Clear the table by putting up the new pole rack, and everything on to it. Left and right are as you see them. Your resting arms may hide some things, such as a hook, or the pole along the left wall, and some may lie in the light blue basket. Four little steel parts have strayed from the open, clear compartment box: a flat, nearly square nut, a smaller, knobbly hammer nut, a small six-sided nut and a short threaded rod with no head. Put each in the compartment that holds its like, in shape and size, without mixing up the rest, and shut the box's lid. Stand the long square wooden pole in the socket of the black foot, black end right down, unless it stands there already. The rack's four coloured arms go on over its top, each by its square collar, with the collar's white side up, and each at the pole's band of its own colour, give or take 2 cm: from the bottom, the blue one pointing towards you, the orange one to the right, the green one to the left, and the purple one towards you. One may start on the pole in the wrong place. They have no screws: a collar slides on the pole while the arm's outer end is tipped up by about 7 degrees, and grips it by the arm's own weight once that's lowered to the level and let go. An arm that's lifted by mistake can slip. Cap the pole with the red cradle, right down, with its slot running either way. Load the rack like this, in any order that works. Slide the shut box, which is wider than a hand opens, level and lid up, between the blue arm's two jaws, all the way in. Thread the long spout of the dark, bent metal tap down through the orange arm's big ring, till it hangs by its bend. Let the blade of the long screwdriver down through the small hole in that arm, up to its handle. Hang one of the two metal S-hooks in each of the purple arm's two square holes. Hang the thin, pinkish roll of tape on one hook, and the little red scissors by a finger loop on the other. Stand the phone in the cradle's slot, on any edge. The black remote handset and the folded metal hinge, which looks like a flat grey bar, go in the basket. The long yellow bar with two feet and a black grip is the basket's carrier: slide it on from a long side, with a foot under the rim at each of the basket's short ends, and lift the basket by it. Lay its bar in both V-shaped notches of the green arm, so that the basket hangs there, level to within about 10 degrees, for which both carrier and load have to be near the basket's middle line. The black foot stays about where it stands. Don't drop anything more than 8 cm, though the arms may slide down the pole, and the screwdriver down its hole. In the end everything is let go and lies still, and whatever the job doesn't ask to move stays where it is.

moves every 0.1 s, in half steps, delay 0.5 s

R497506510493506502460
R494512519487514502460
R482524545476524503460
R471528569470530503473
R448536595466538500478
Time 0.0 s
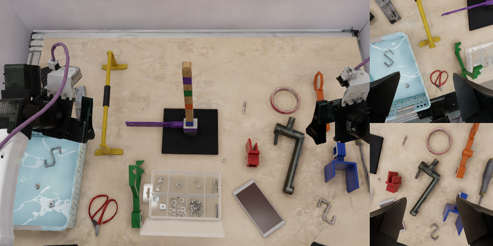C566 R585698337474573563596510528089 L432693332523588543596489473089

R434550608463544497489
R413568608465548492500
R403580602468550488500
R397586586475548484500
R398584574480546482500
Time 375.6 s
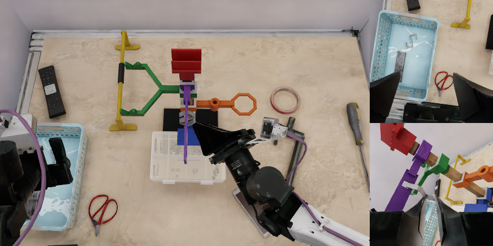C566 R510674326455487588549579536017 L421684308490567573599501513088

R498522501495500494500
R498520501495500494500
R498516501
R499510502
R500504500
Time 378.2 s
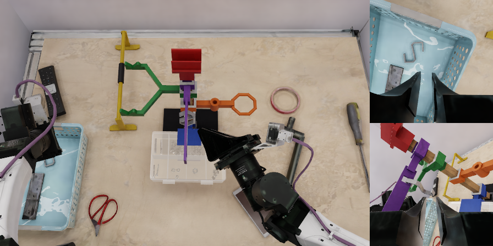C566 R511677324455491589552579534017 L406725330486586548596500529017

L497504497
L497506495
L497506495
L499506496
L499506496
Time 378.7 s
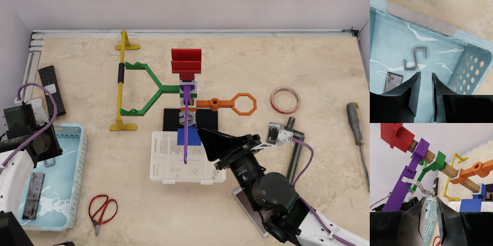C566 R511677324455491589552579534017 L404730332486587547595500530017

L501506496
L501504496
hold
hold
hold
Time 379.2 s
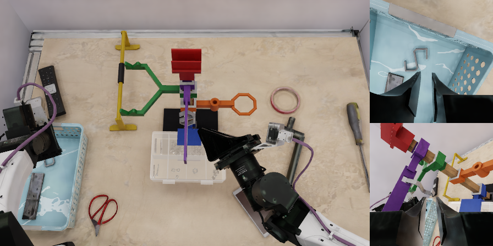C566 R511677324455491589552579534017 L404730332486587547596500530017

L498506508502500499500
L495512515504498499500
L493530523
L491544531
L491550531
L491548531
L493536525506498502500
L494524521
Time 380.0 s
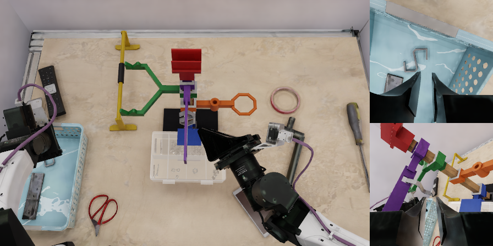C566 R511677324455491589552579534017 L404733332486588546596499530017

L495510517506498502500
L496502513
L497496511
L497496510
L498496508
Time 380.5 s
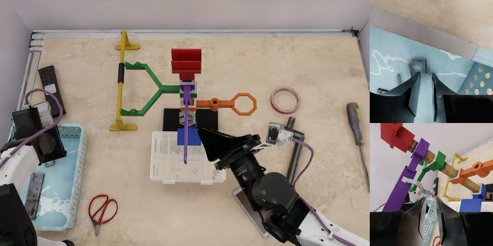C566 R511677324455491589552579534017 L403743335487589544596499530017

L498496508
L498496508
L498496506
L498496506
L501496504
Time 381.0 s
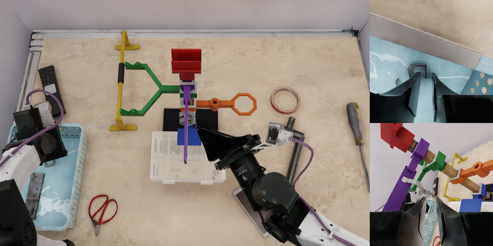C566 R511677324455491589552579534017 L403744335486588545596499530017

L501496504
L501496504
L501496504
L501496504
L501496504
L499496504
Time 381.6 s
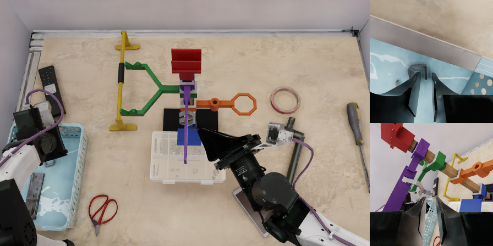C566 R511677324455491589551579534017 L403744336486588546595499530017

L499496504
L499496504
L499496504500502500483
L499498502500500500483
L500500500500500500490
L501502496
L501502496
L501502496
